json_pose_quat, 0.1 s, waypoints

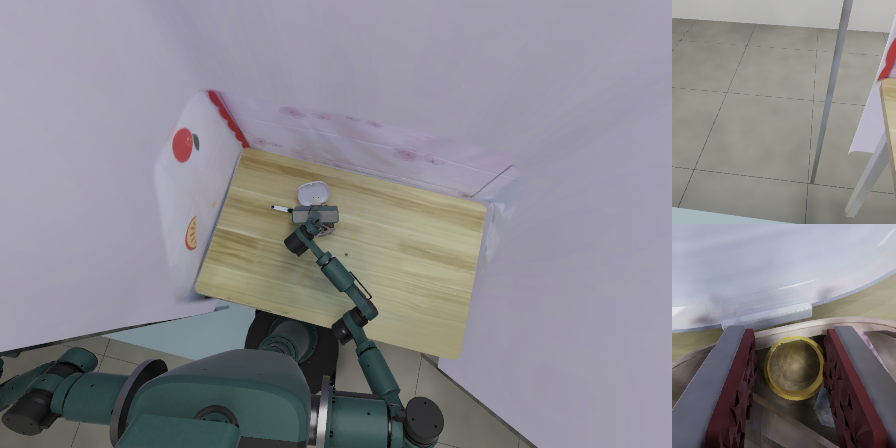R 555 -98 49, 44 5 -90, 11 -99 0, 19. L 341 487 351, 92 -1 -38, 0 -100 1, 86. Camera 275 -195 1177, 20 2 -98, 9 -100 0
{"right": {"position": [0.555, -0.098, 0.049], "rotation": [0.011, -0.973, -0.052, -0.226], "gripper": 0.019}, "left": {"position": [0.341, 0.487, 0.351], "rotation": [0.005, 0.832, 0.001, 0.555], "gripper": 0.086}}

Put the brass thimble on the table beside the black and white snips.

{"right": {"rotation": [0.012, -0.973, -0.048, -0.224]}, "left": {"position": [0.341, 0.488, 0.351], "rotation": [0.005, 0.832, 0.002, 0.555]}}
